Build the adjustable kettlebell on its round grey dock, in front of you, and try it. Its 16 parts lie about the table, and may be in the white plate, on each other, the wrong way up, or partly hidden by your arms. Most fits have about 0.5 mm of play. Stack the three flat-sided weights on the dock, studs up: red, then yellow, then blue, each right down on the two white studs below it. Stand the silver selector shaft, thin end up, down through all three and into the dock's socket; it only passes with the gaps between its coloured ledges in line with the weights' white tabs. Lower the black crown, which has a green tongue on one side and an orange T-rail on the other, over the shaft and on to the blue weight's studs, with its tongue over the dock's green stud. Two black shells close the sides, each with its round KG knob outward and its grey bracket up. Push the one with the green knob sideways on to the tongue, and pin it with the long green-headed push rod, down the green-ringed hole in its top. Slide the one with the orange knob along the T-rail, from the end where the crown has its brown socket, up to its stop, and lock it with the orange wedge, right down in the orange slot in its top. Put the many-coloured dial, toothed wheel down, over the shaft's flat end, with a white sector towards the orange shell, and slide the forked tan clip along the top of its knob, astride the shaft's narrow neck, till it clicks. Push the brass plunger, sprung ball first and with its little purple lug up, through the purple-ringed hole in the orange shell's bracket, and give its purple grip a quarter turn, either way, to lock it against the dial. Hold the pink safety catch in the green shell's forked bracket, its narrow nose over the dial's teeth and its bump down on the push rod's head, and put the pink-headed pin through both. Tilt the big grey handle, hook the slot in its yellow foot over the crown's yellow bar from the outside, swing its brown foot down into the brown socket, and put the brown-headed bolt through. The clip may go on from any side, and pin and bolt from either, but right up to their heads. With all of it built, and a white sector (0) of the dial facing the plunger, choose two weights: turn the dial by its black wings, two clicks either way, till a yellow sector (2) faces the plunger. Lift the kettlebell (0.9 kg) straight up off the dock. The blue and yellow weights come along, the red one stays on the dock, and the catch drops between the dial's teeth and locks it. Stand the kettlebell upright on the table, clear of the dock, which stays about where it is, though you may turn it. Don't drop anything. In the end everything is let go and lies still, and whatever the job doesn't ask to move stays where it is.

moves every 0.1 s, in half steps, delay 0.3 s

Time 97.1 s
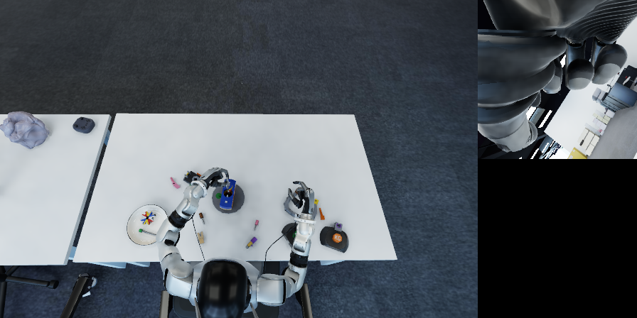C561 R556712336419483556555447564024e555743258 L492727348586549487519493598011e439726293

hold
hold
hold
hold
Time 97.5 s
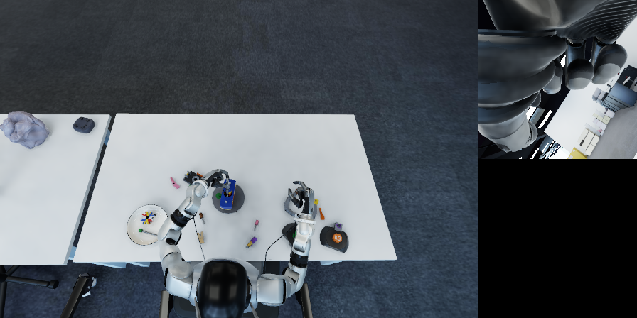C561 R556712336419483556555447564024e555743258 L492731348585550484516503599011e441726294

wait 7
L500506500
L500512500504498500493
L500510500
L498508498
hold
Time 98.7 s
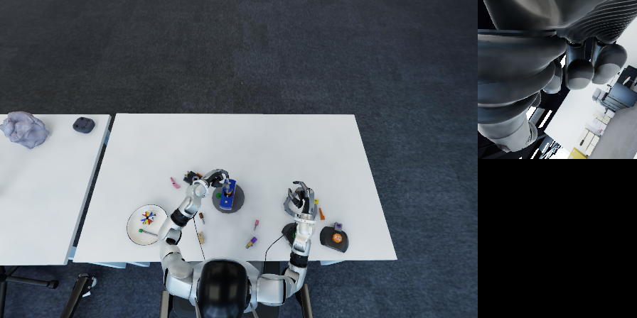C561 R556712336419483556555447564024e555743258 L492731348585550484517503599011e441726294

L498504498
L498506500
L498506500
L498504500
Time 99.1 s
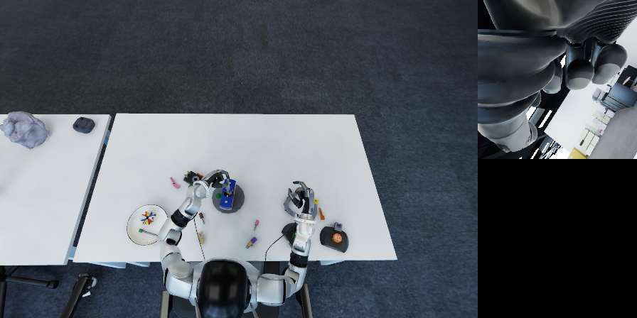C561 R556712336419483556555447564024e555743258 L493731348586549485516502599011e441726294

hold
hold
hold
L500504500
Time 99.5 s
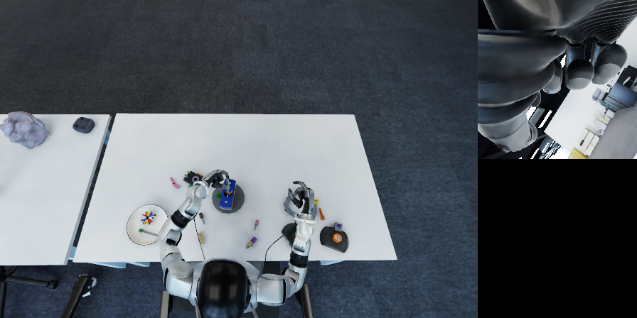C561 R556712336419483556555447564024e555743258 L492732348586549485516502599011e441727293

L498506500
L498506500
L500506500
L500506502
L500506502
L500508502
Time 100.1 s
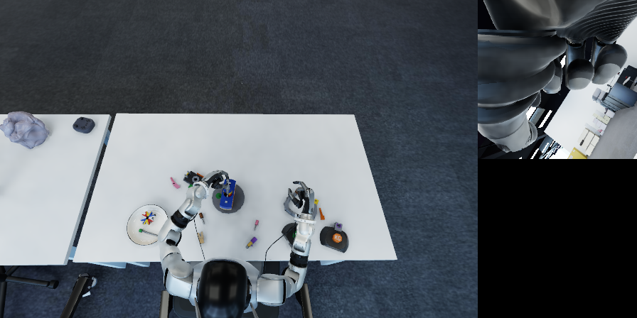C561 R556712336419483556555447564024e555743258 L492733348586550485516502599011e441727293

L500508500
L500510500
L500512500
L500512502
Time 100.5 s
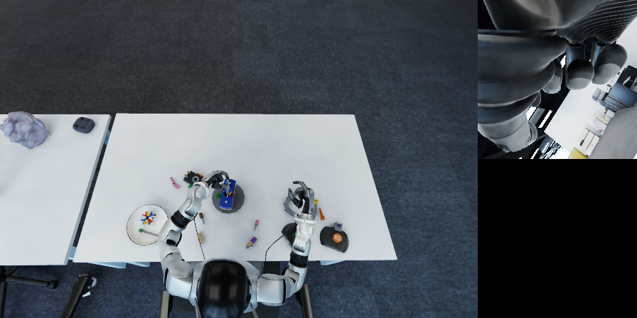C561 R556712336419483556555447564024e555743258 L492734348586550486516502599011e441728293

L500514502
L500508502
L500504500
hold
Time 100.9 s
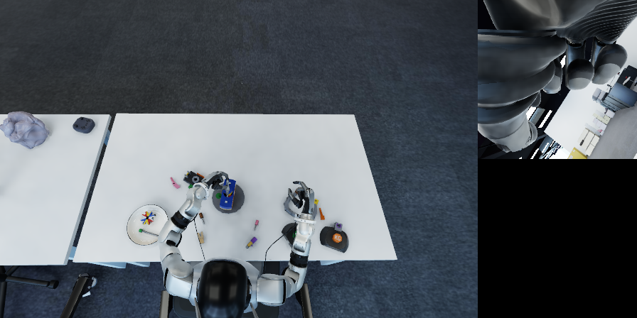C561 R556712336419483556555447564024e555743258 L492736348586550486516502599011e441728292

hold
L502506500
L502512500
L500522500
L500530502
L500532502
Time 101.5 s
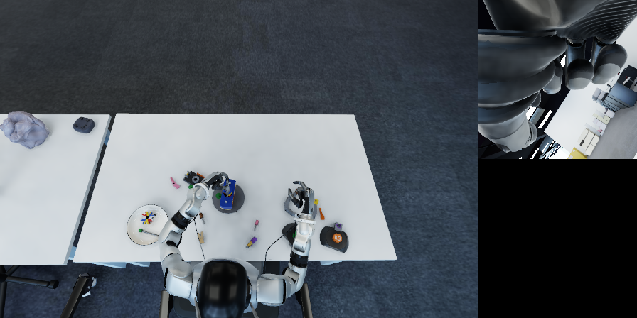C561 R556712336419483556555447564024e555743258 L492737348586550486516502599011e441729292

L502530502
L500522500
L502518500
L500516500
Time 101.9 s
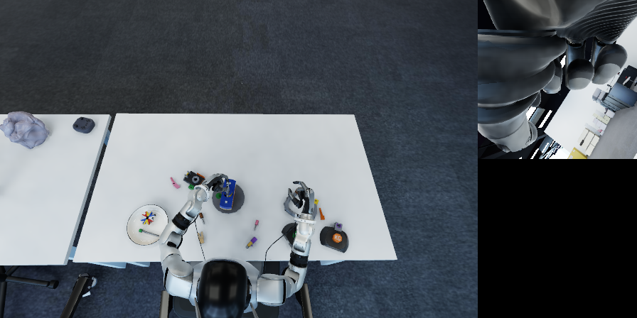C561 R556712336419483556555447564024e555743258 L492742348586550486515502599011e441731291

L502518500
L502514500
L502512500
L500514500
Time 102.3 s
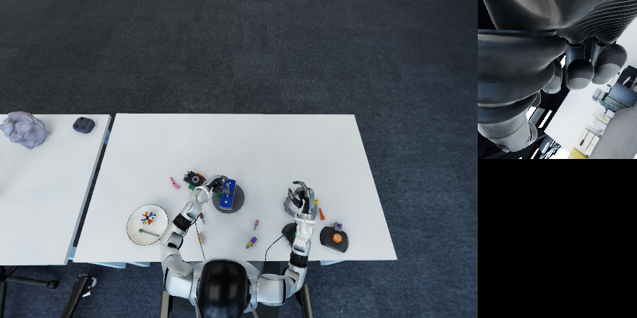C561 R556712336419483556555447564024e555743258 L492745348586550486515502599011e441732290

L502510498
L502506500
hold
hold
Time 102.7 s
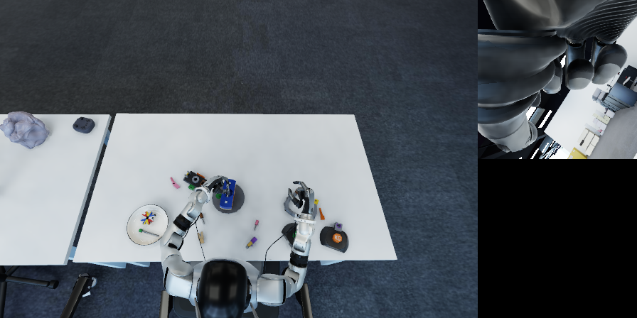C561 R556712336419483556555447564024e555743258 L492747348586550486516502599011e442733289

L500502500500500502514
hold
hold
L500500500500500500492
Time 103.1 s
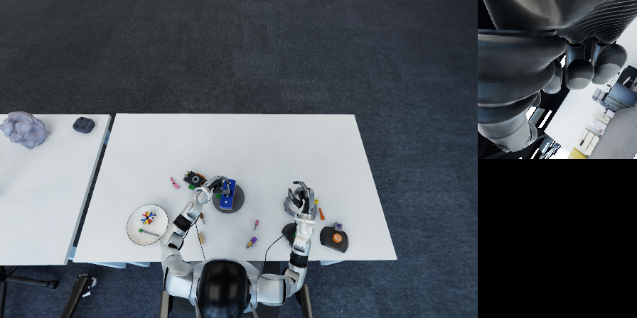C561 R556712336419483556555447564024e555743258 L492747348586550486516501599011e442733289

L500500500500500500492
hold
hold
hold
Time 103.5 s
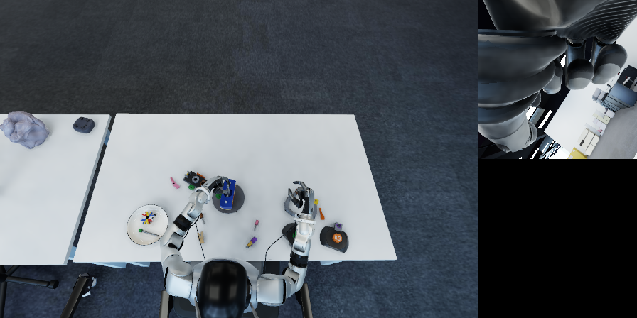C561 R556712336419483556555447564024e555743258 L492748348585550486516501599014e442733289

hold
L498498500500502500510
L496498500500500500510
L486500501
L478502501
L482502501
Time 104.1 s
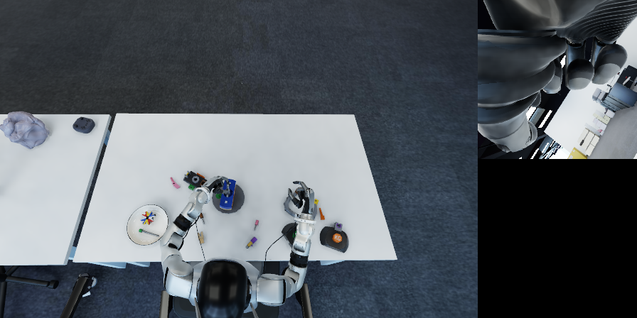C561 R556712336419483556555447564024e555743258 L492748348585550486516501599015e442733289

L482504501
L482504501
L478504501
L480504503
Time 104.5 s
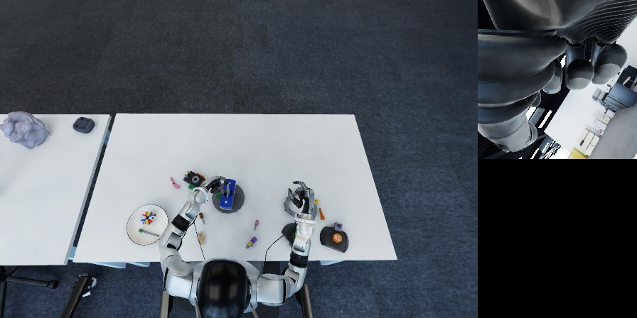C561 R556712336419483556555447564024e555743258 L489748348585551486516501599016e440733289

L480504503
L482504501
L486502501
L492500498
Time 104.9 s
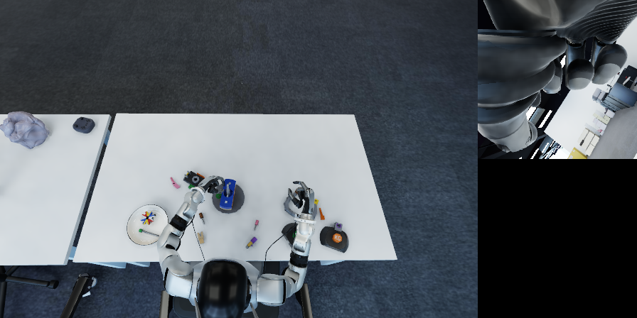C561 R556712336419483556555447564024e555743258 L486749349584552486516500599016e439732288

L494500498
L496498500
hold
hold
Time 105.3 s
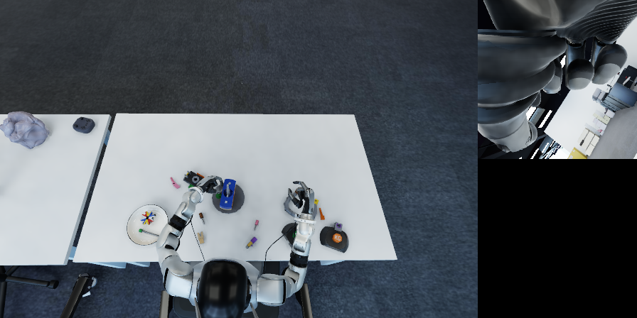C561 R556712336419483556555447564024e555743258 L485750349584552486516501599016e439732288

hold
hold
hold
hold
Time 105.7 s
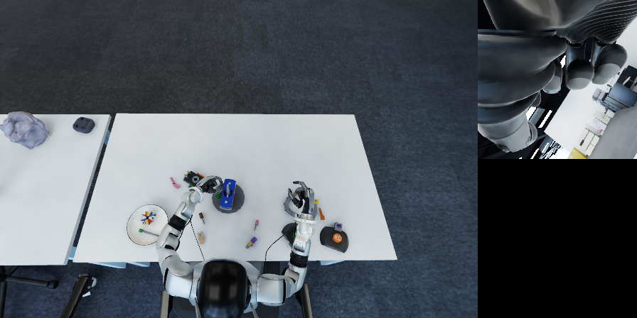C561 R556712336419483556555447564024e555743258 L484750349585551486516501599016e438732288

hold
L484504503504490496500
L470506506507478490500
L454510509511456483510
L447508515513442479510
L447512519511432477513
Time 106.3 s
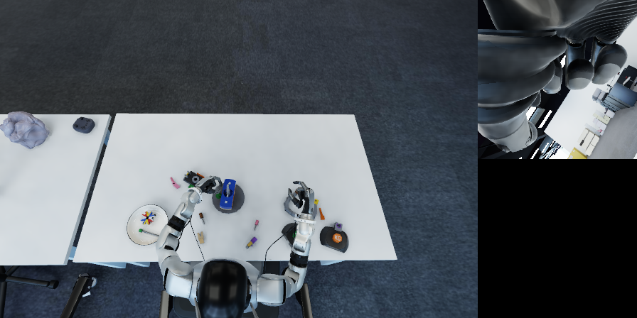C561 R556712336419483556555447564024e555743258 L483751349586550489512501599016e438734286

L449514521509428479510
L453518523505424482511
L453522523503422486508
L456520527503424490505
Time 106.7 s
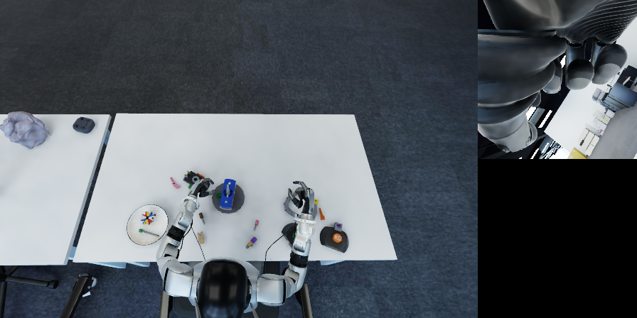C561 R556712336419483556555447564024e555743258 L474754351590538523477497597029e439740279

L456520529504426494500
L464520528502436496500
L474512526504448500500
L483524517504470504500
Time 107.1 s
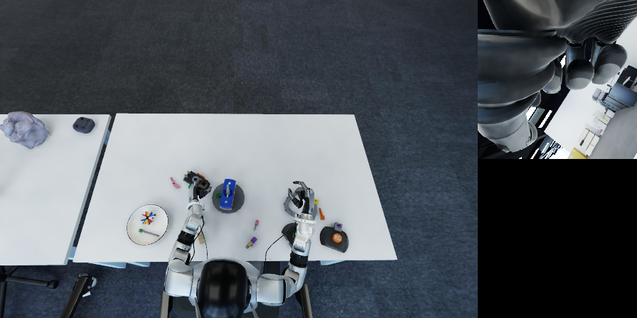C561 R556712336419483556555447564024e555743258 L467758355574527562435501576037e449745276

L495536510502486504500
L504526506
L512508503
L514496503504504504500
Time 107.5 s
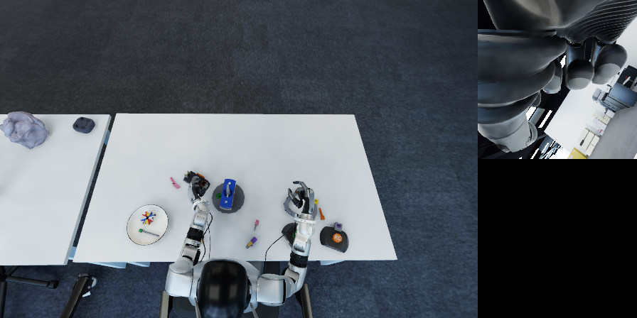C561 R556712336419483556555447564024e555743258 L462762359553525581416503554037e457745278

L516492503504506504500
L514492503504506504500
L516490503502506504500
L514492503502504504500
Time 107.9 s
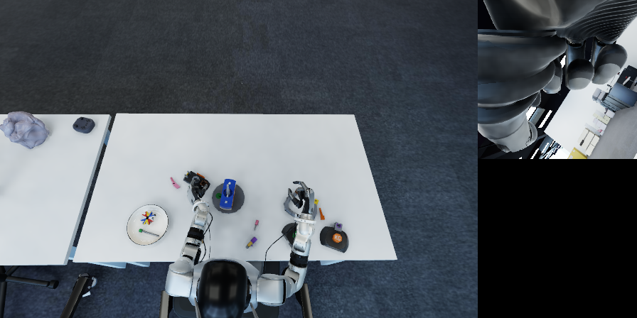C561 R556712336419483556555447564024e555743258 L461766359551525582415503552037e458745279

L510494501
L504498500
hold
hold
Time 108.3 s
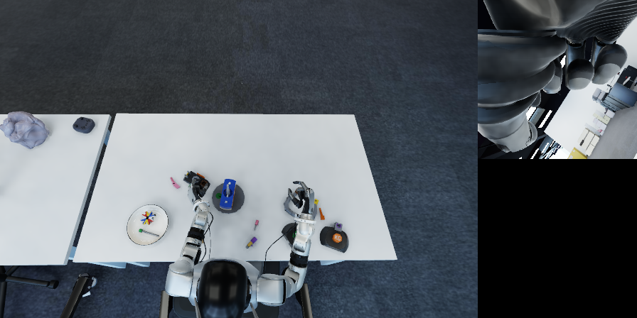C561 R556712336419483556555447564024e555743258 L462765359552525582415501553037e458745279

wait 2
L500510500
L500520500
L500528500
L500526500
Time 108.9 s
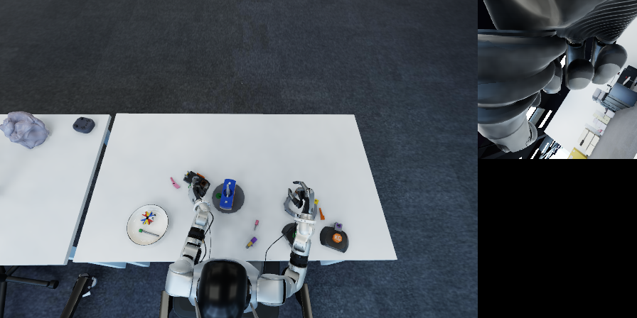C561 R556712336419483556555447564024e555743258 L463764360552525582416500554037e458745279

L500518504500500498489
L502510506500500498489
L500504504500500498468
L500502502500498498471
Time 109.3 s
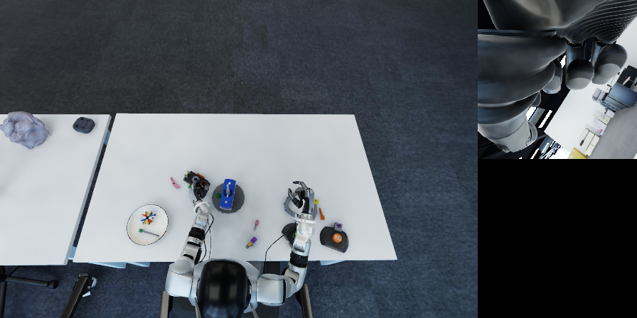C561 R556712336419483556555447564024e555743258 L463769359552526581416500554037e458745280

L500502500500500498478
L500502500500500498478
L500502500500500498478
L500492500
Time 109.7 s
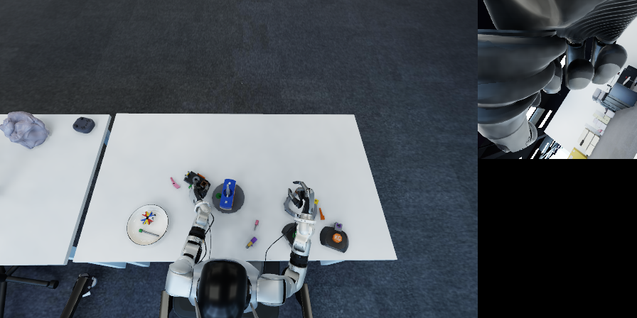C561 R556712336419483556555447564024e555743258 L463769360552526581416500554026e459744280

L500482500
L500464500
L498450500
L498460502
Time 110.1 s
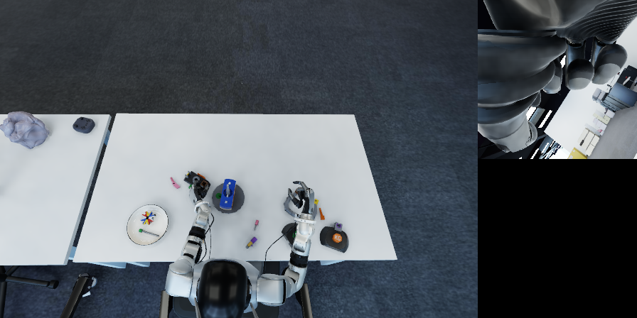C561 R556712336419483556555447564024e555743258 L463769360552526581416500554026e459744280

L498478500
L500492500
L500492502
L500494502
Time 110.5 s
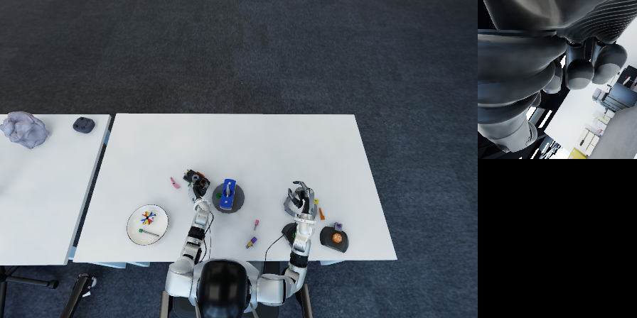C561 R556712336419483556555447564024e555743258 L463764360552526581416502554026e458745280

L500494502
L500494502
L500494502
L500494502
L500496500
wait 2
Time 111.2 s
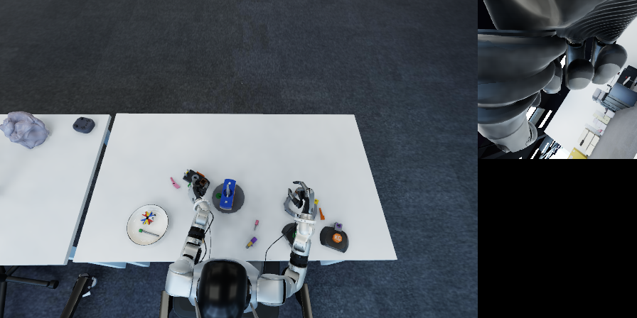C561 R556712336419483556555447564024e555743258 L463763360552526581416501554026e458745280

hold
hold
L504476502498514500490
L508452502496526498490
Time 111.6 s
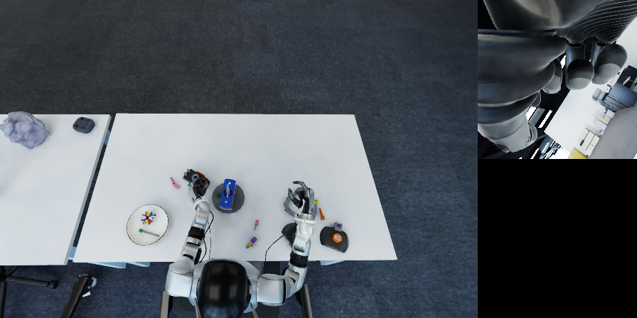C561 R556712336419483556555447564025e555743258 L463762360552525582416501554026e458745280

L520416499494548496490
L534396494492562495490
L549384485494570494490
L563384476496574492490
L572400458496574494490
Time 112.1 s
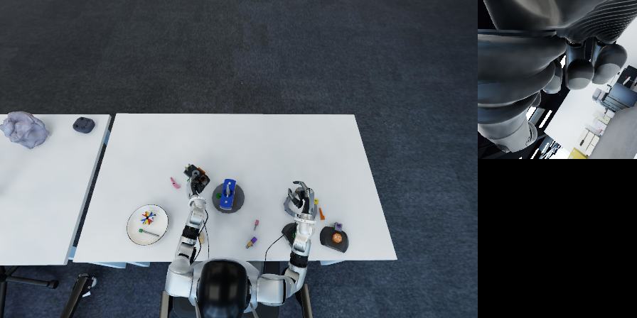C561 R556712336419483556555447564025e555743258 L464753360566527570427501569026e452743281

L575408445498574496490
L580432427500572498490
L579448415502570498490
L569470412506562496490
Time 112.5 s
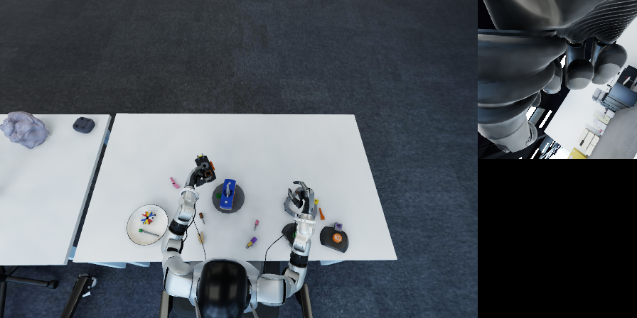C561 R556712336419483556555447564025e555743258 L473733356590528535463502593026e441736286

L557484416506554496490
L534504440504536496490
L520512463502520496490
L505508486500508494490
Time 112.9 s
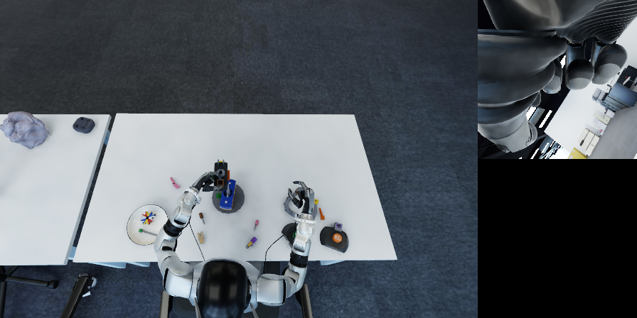C561 R556712336419483556555447564025e555743258 L485726343596528497503500600026e436732286

hold
L496494502
L494496504
L494496504
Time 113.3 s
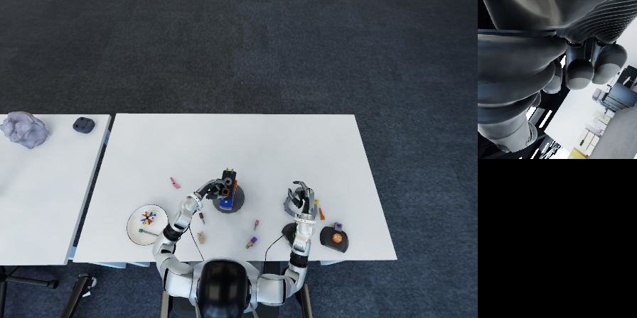C561 R556712336419483556555447564025e555743258 L490728336595527484517499598026e435734283

L494496504
L494496504
L496498502
hold
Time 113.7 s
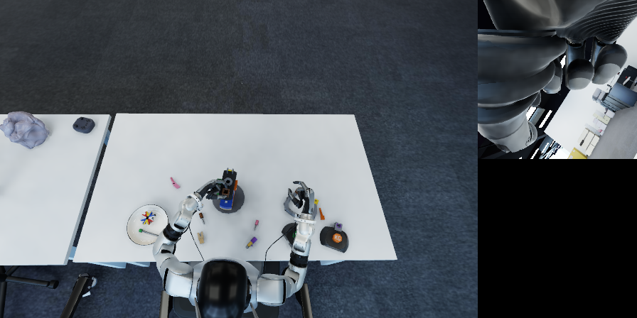C561 R556712336419483556555447564025e555743258 L490727336595526483517499598026e435734283

hold
hold
hold
L500506500
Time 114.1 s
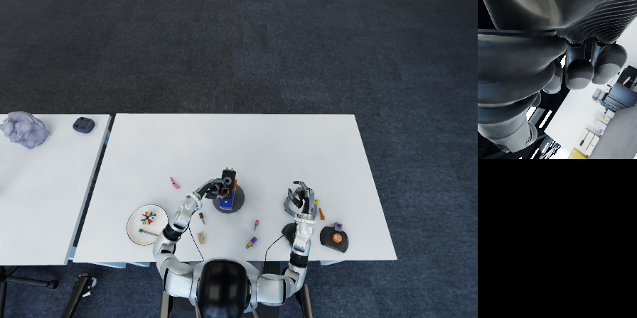C561 R556712336419483556555447564025e555743258 L489727336595525484517499599026e435734283

L502512498498500502490
L502510500
L502506500
L502504500
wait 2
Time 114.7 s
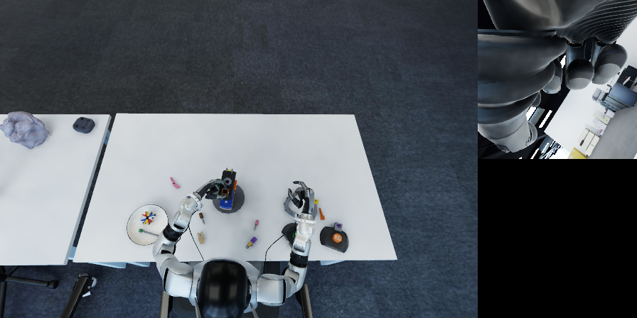C561 R556712336419483556555447564025e555743258 L489728336595525484517500599026e435735283

hold
hold
hold
hold
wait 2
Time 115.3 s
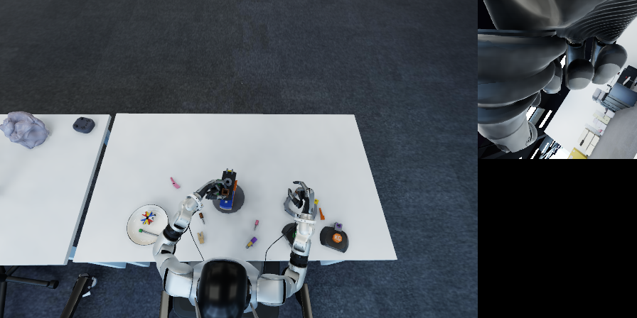C561 R556712336419483556555447564025e555743258 L489728336595525483517500599026e435735283

L500502500
L498504500
L498506500
L498508502502498500490
L498510502
L498510502
L498512500
L498514500
L498512500
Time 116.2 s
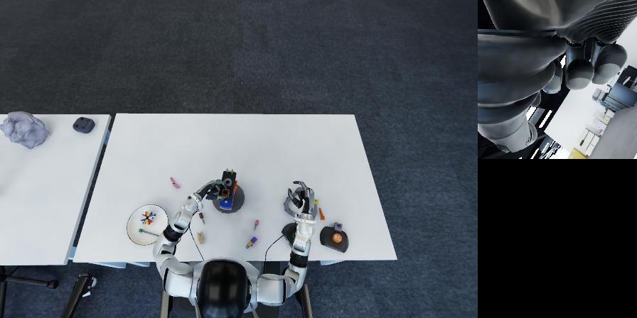C561 R556712336419483556555447564025e555743258 L489729336595525484517499599026e435735282

L498506502
L498504502
hold
hold
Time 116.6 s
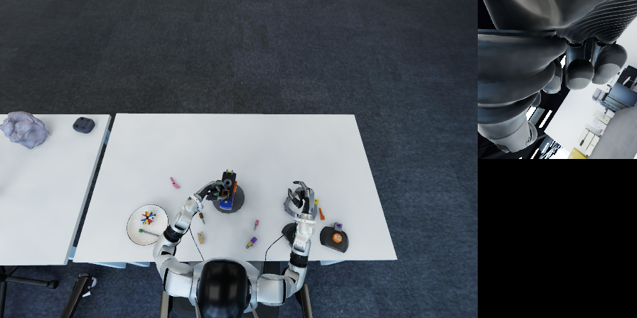C561 R556712336419483556555447564025e555743258 L489731336596525484516499599026e435736281

hold
L498506498
L498512496498502502490
L498520498
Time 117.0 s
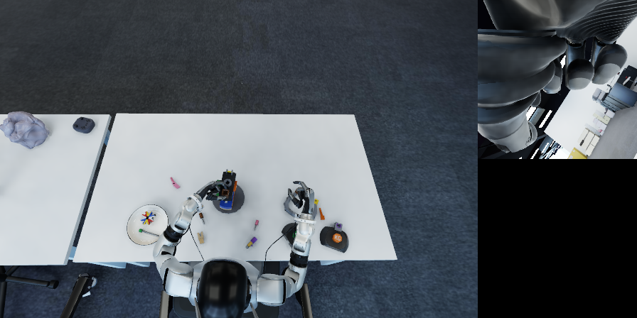C561 R556712336419483556555447564025e555743258 L489731336596525484516499599026e435736281

L500526498
L498532500
L500532500
L500530502
